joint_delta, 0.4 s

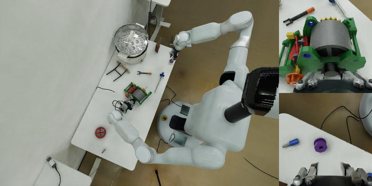R joints 75 11 -141 98 -103 45 16, 351 -464 95, 6 8 -99, -40 91 5, 47. L joints -1 -67 56 -44 -27 -17 69, 527 15 51, -22 -67 -71, -93 37 -7, 28. Camera 390 213 1336, 9 -21 -97, -93 -37 0

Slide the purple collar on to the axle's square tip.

R508571427494496436514501 L500500500500500500500472
